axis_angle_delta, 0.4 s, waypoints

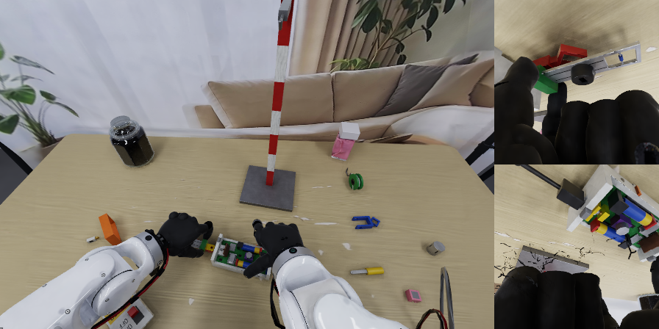R 368 -51 86, 7 49 -87, -97 22 5, 85, tips -27 -86 212, -11 -204 208, -4 -128 129, 4 -129 100, 23 -132 101. L 411 114 34, -13 -48 -87, 97 -24 -2, 25, tips -14 143 195, -3 169 186, -21 139 96, -6 135 87, 10 128 81. Camera 161 -12 621, 68 1 -74, 0 -100 -1

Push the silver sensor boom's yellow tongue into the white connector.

right position: -1.4 -5.0 -3.3; rotation: -0.21 -0.71 -0.67 3.0; gripper: 8.8; thumb: 0.1 -0.1 0.0; index: 0.1 0.1 0.0
left position: 0.0 0.0 0.0; rotation: -0.52 -0.85 -0.11 0.1; gripper: 0.0; thumb: 0.0 0.0 0.0; index: 0.0 0.0 0.0
